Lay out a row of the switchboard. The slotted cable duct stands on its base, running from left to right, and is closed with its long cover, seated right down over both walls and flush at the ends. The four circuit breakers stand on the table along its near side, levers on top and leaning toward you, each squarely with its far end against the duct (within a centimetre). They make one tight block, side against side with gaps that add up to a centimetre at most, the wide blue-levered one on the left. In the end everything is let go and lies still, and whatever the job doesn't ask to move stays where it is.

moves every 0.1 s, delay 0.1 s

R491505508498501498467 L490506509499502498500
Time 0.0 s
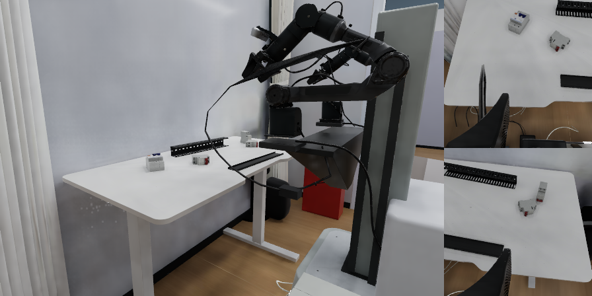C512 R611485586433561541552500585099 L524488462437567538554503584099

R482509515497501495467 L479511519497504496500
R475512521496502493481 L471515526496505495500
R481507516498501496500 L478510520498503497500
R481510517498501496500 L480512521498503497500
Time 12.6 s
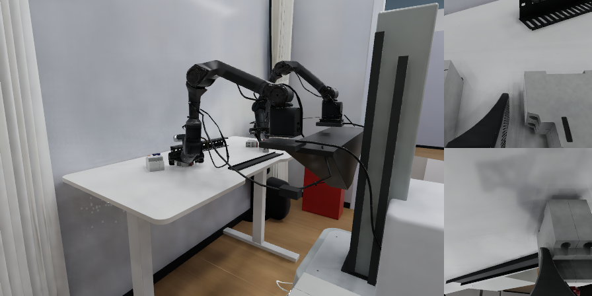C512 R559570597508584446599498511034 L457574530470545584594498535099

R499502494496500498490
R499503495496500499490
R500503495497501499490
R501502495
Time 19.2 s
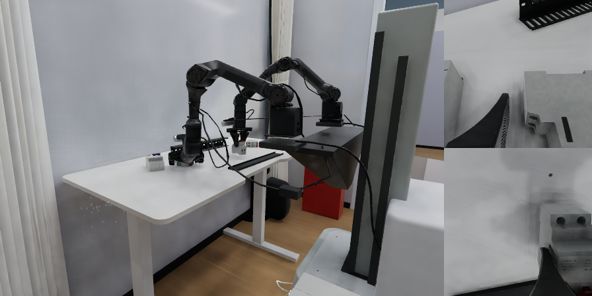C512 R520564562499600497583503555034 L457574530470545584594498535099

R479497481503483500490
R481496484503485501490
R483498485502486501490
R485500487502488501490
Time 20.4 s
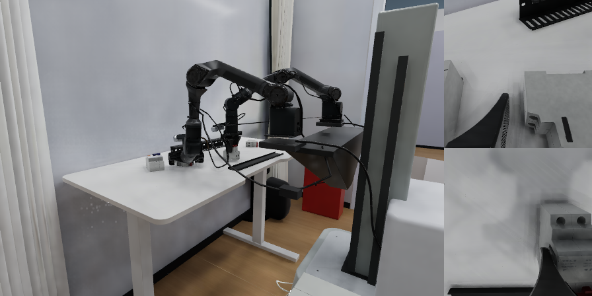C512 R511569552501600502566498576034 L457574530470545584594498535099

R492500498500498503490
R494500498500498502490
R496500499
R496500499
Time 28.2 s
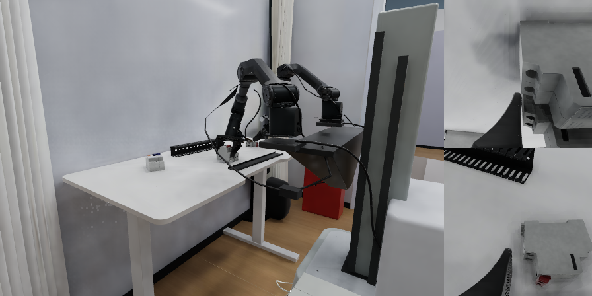C512 R548566630422558525533504594097 L504571539470589464581503441077

R490511505 L503504505
R492509505 L503504503
R492508505 L502504502
R492509504 L502503503
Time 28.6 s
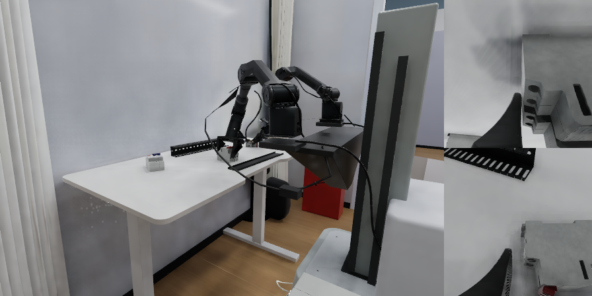C512 R546570631422558525533503594097 L504572541470589465580504440077

R492508504 L502503503
R492508504 L503503502
R493508504 L503503502
R494506504 L502503501
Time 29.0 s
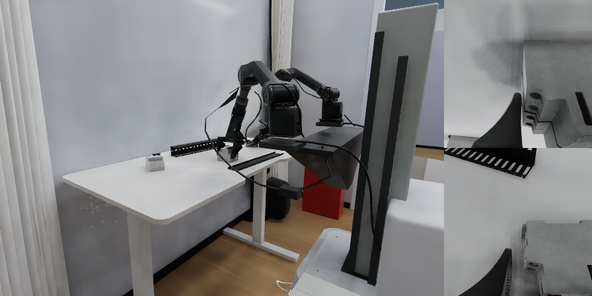C512 R544572632422558525533503595097 L504573541470589465580504440077

R495504503 L502502501
R496502503 L502502501
R496501502 L502503501
R497500502 L502502501
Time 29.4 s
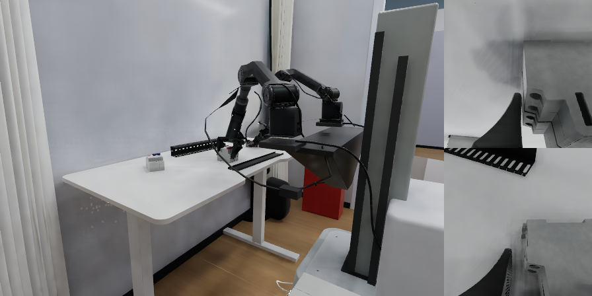C512 R544573632422558525533503595097 L504573541470589465580504440077

R497500503 L502502501
R497500502 L502502501
R498500502 L502502501
L501502501
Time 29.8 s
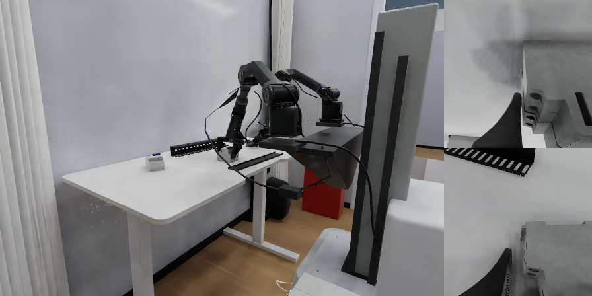C512 R543574633423558526533503594097 L504573541470589465580504440077

L501502501
L501502501
L501502501
L501502501
L501501501
L501501501
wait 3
R500500500500500500460 L501501501500500500514
R500500500500500500460 L501501500500500500513
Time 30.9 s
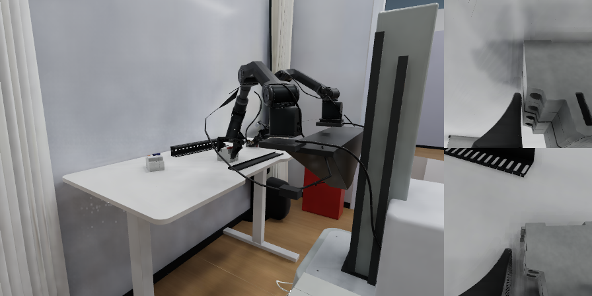C512 R543574633423558526534503594090 L504573541470589465580504440078

R500500500500500500460 L500501500500499500511
R500500500500500500460 L499498498
R500500500500500500460 L498497497
R500500500500500500460 L497497497
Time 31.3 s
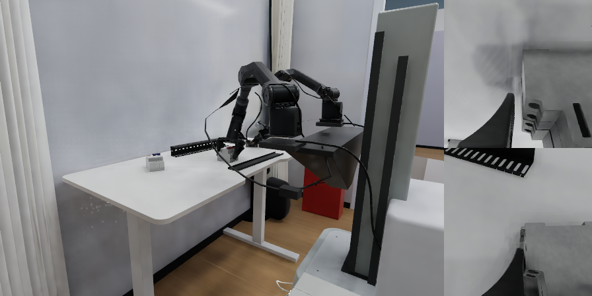C512 R543574633423558526534503594077 L505574542471589466580504440089

L498498497
L498498497
R499489498501499499490 L498498497
R498479496501498498490 L498498498
R495477489503493493490 L498498498
R492479485504489490490 L499499499
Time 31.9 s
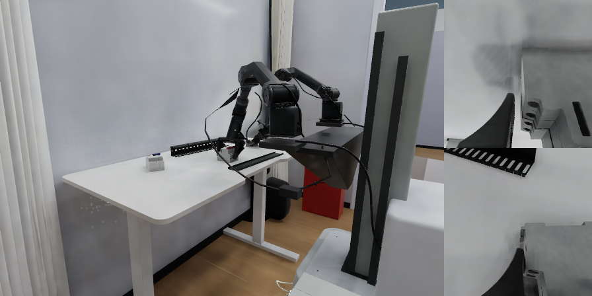C512 R543572632425561525533502595077 L505574542471589466580504441089

R491485480506486486490
R492488478507484485490
R494490476507483484490 L498491499503501498500
R495490477508483485490 L497483497506501495500
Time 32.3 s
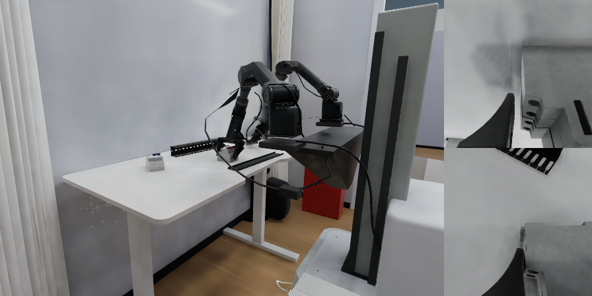C512 R541569626433572518519494598077 L505573541471589465581503441089

R495490478508482485490 L497477498509501493500
R494490480509482486490 L497476500512502492500
R494489481509482486490 L497477500512502492500
R494489482509482486490 L498477500512503492500
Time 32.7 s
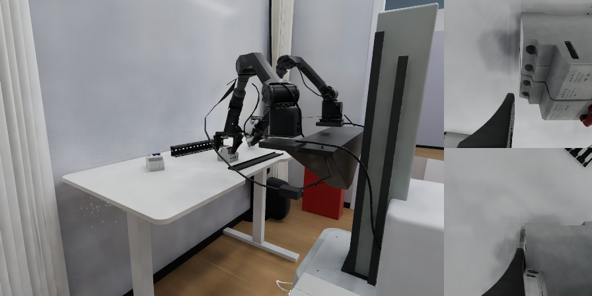C512 R540568617446583511499486599077 L503566539477593472581503442089

R494490483509483486490 L495479500511503493500
R494491484509483486490 L491481500510503494500
R494492484510483486490 L480486498507504496500
R494492484510483485490 L472490495505504498500
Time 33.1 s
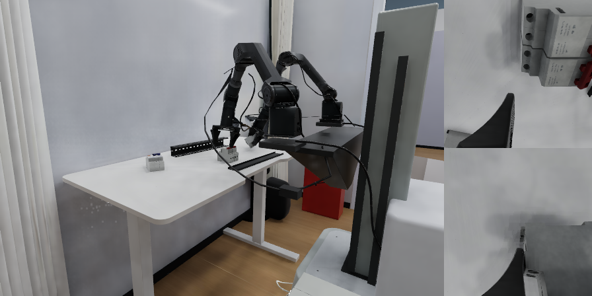C512 R539567611460591509478481596077 L501558538483597481581503441089

R495492485510483485490 L465493493502505500500
R495492486510485485490 L461495491501505501500
R496492487510485485490 L458496491500506502500
R496493488511485485490 L457495492500507503500
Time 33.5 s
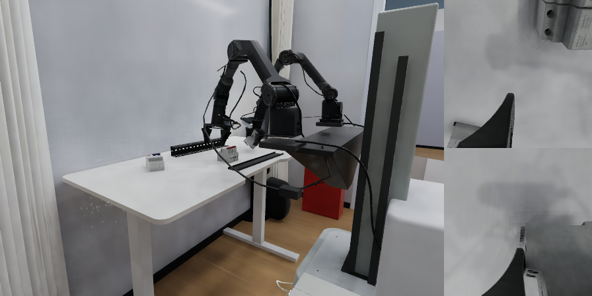C512 R538567604476596512457479588077 L490556534484597482580502440089

R497495488511485485490 L456495491500508504500
R499498488511485484490 L456497489499508504500
R500500489511485483490 L456497489499508504500
R500499489512485483490 L456498489499509503500
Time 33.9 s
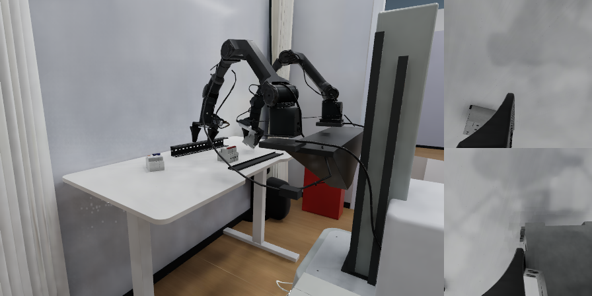C512 R536566599490598519440478577077 L476554530480597483576504436089

R500499491512485482490 L456499489498510503500
R500499491512485482490 L456500488498510503500
R500499492513485482490 L456500488498511503500
R501499492513485483490 L457500488498512503500
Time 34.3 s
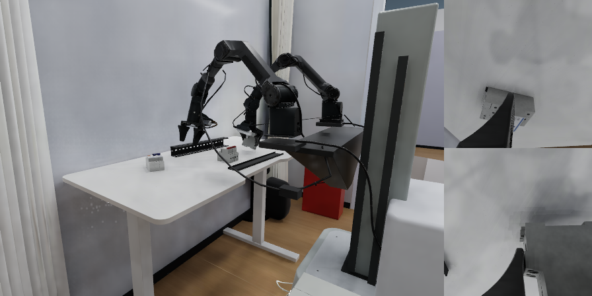C512 R535568594504595530425483565077 L462553525477596484571505430089

R501499492513485483490 L457500488498514502500
R500498493514486483490 L456499489498515502500
R501497497510490488490 L469501494499511502500
R501497498509492489490 L472501495499511502500
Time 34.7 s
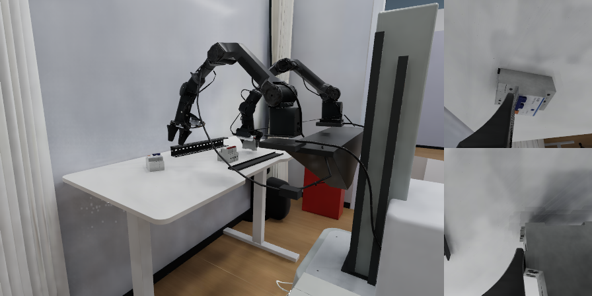C512 R535570590515589542414490551077 L448552520474595485562505422089

R501499499509492490490 L474501496499511502500
R500499499509492490490 L473501497499512502500
R501498500507494493490 L480501498499509501500
R501499502505496496490 L482502498499508501500
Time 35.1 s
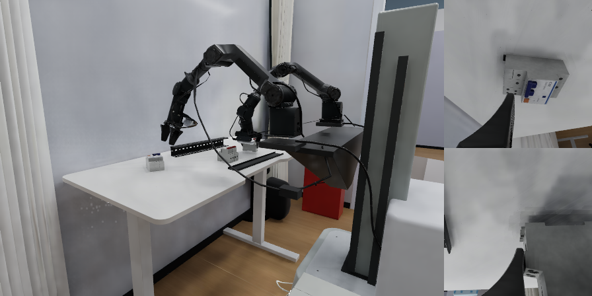C512 R535571588520584550410495544077 L441551518472595486555504417089

R501500504503498497490 L484502499500507501500
R500501505503498498490 L486502500500507501500
R500501504503498498490 L487502500500506501500
R500500504503498498490 L488502500500506501500
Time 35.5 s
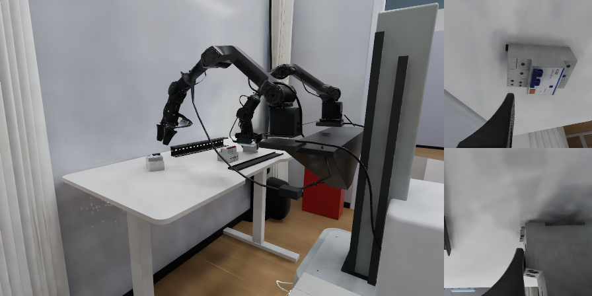C512 R535573587520583551409496542077 L436551516470594486550503413089

R500500504503499498490 L488503500500505501500
R500501504503499498490 L489503501500505501500
R500502503502498498490 L489503501501505501500
R500502503 L492503502501504501500
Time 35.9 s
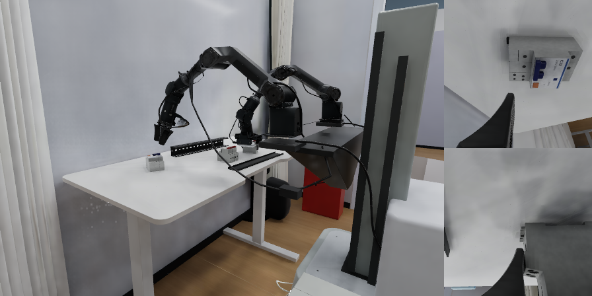C512 R535574588521583552409497542077 L433550515469594487546503411089

R500502503 L495503503501503501500
R500502503 L497503504
R501502503 L497503504
R501502503 L497503504
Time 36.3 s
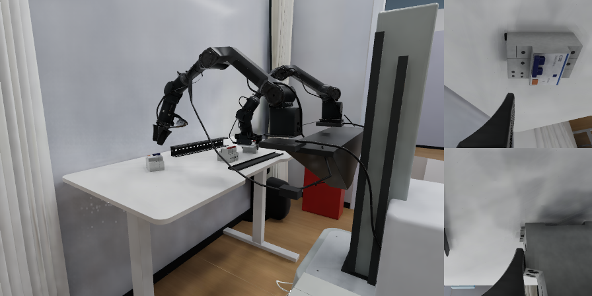C512 R535574588521582553409497542077 L432550514469594487546502411089

R501502503 L498503505
R501501502 L498503504
L498502503
L499501502
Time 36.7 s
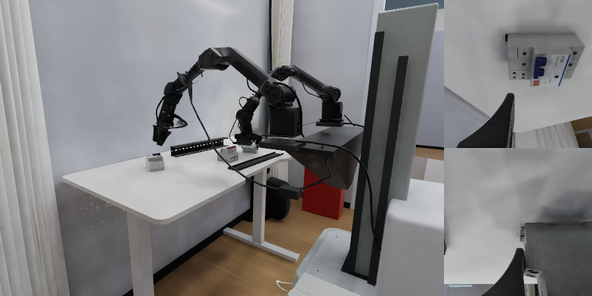C512 R535574588521582554409497540077 L432551514469594487545503411089

hold
hold
hold
hold
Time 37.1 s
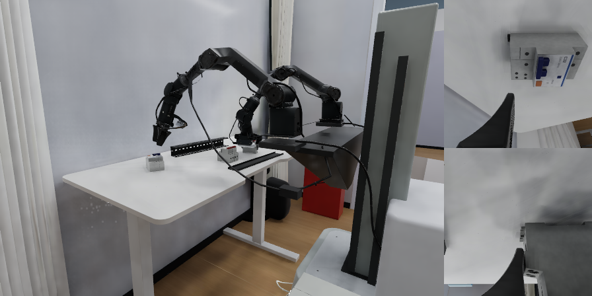C512 R535574588521582554409497540077 L431551515468594488544503410089

R501501500500500500522 L500500500500500500482
R501501500500500500522 L500500500500500500482
R501501500500500500518 L500500500500500500491
hold
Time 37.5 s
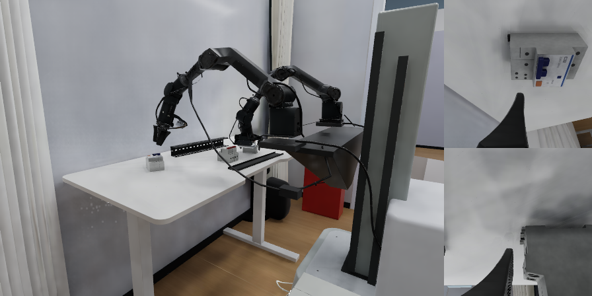C512 R535575588521582554408497540096 L431551515468594488544503410072

R500498500
R500498500
R500498501
R500499500493500503500 L498509498
R500500500485500505500 L495517496
R497500499479500508500 L494523496499499499500
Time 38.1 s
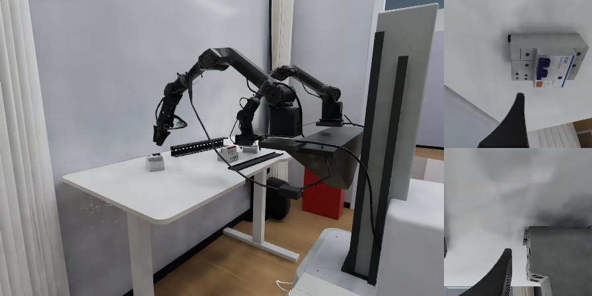C512 R536575588520584551408498539097 L431552515468594488544504410072

R495499498477500510500 L493524494
R495499496483500508500 L495516496
R495499495485500507500 L495513496
R495498496485500507500 L494511498
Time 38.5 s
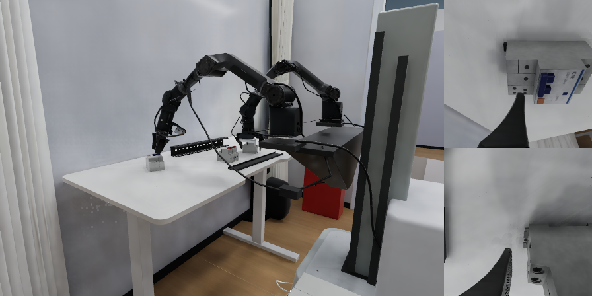C512 R536575588513594532409499541097 L430560514470594487545502411072

R495498496485499507500 L494511498
R495498497489500505500 L495508498
R495498498491500505500 L496507498
R495497497492500505500 L496507498
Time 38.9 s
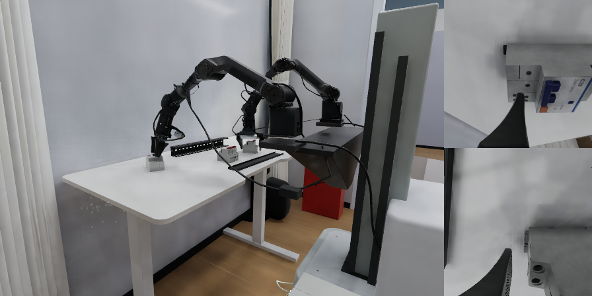C512 R536575588509598519409500541097 L429563513470595487545502411072

R495497498491500506500 L496507498
R494497498490500506500 L495508498
R494497499490500506500 L495508498
R494496498493500505500 L496505498
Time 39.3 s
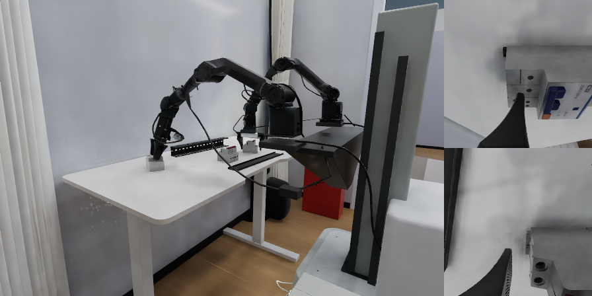C512 R536575587506599510408501540097 L428566513470595487545503411072

R494496498496500504500 L498502498
R494496498498500503500
R495497499
R495497499
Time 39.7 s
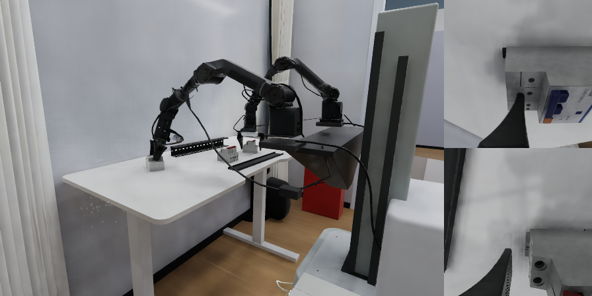C512 R536575587504600506408501540097 L428567513470595487545503411072

R495496499
R496497500
R497498500
hold
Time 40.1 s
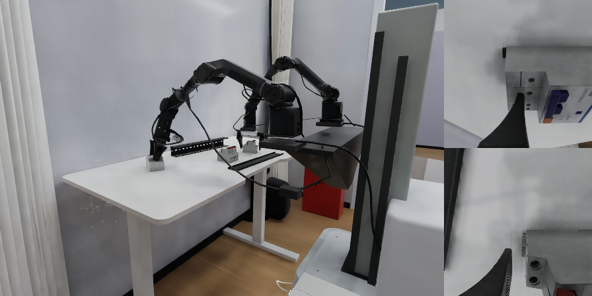C512 R535574587502600505408500540097 L427567513470595487545503411072

hold
hold
R500500500500500500460
R500500500500500500460
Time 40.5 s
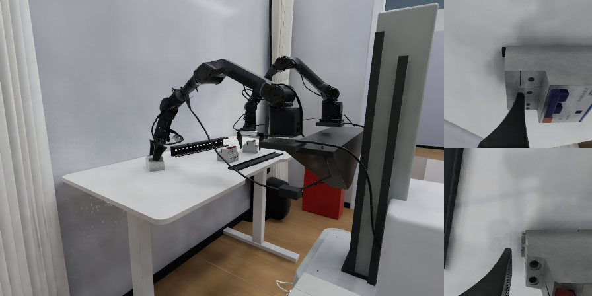C512 R535574587502600505408500540090 L427567513470594487545502411072

R500500500500500500460
R500500500500500500460
R500500500500500500460
R500500500500500500460
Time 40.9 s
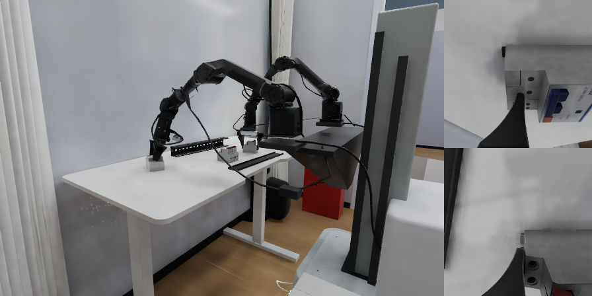C512 R535574587502600505408500540077 L427567513470594487545502411072

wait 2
R496489495500501500490
R492479490500502500490
R482480480499505501490
R475484470499507501490
R471489464499508501490
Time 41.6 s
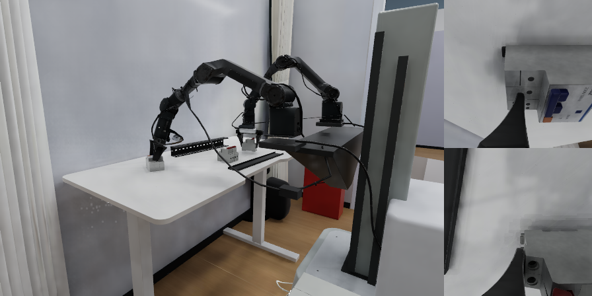C512 R532570584501600504409499542077 L427567513470594487545502411072

R473495462499509499490
R476499462499510498490
R478499464499511498490
R484499472500509498490
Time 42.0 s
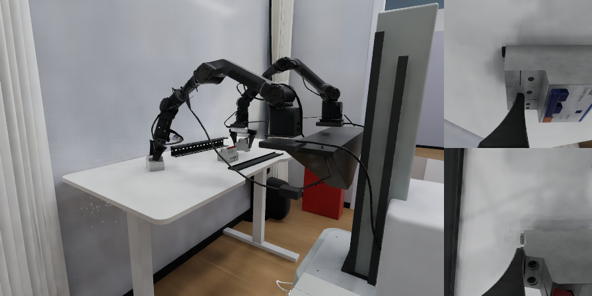C512 R522569573501600504414499550077 L427567513470594487545502411072

R486498476500508499490
R488499479500507499490
R488498480500506500490
R490498482501505500490
